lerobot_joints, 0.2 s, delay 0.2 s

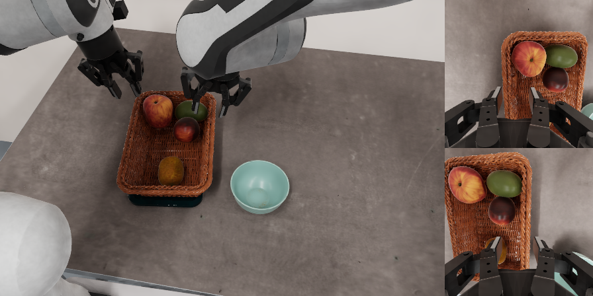R joints 27 16 17 -124 7 146 -16, 419 114 161, -1 19 -98, 14 -97 -19, 43. L joints 4 -4 -2 -148 -21 144 -31, 443 300 161, 3 -21 -98, 10 -97 21, 37. Camera -113 -1 713, 61 10 -78, 17 -99 0
{"right_j1.pos": 26.5, "right_j2.pos": 15.6, "right_j3.pos": 16.8, "right_j4.pos": -124.5, "right_j5.pos": 7.5, "right_j6.pos": 146.4, "right_j7.pos": -16.5, "right_grip.pos": 50, "left_j1.pos": 4.4, "left_j2.pos": -4.0, "left_j3.pos": -1.5, "left_j4.pos": -148.2, "left_j5.pos": -20.6, "left_j6.pos": 143.5, "left_j7.pos": -31.4, "left_grip.pos": 44}

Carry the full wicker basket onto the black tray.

{"right_j1.pos": 26.0, "right_j2.pos": 15.0, "right_j3.pos": 17.6, "right_j4.pos": -124.8, "right_j5.pos": 9.0, "right_j6.pos": 145.7, "right_j7.pos": -16.7, "right_grip.pos": 51, "left_j1.pos": 4.4, "left_j2.pos": -5.3, "left_j3.pos": -1.1, "left_j4.pos": -149.2, "left_j5.pos": -20.2, "left_j6.pos": 142.9, "left_j7.pos": -32.1, "left_grip.pos": 43}
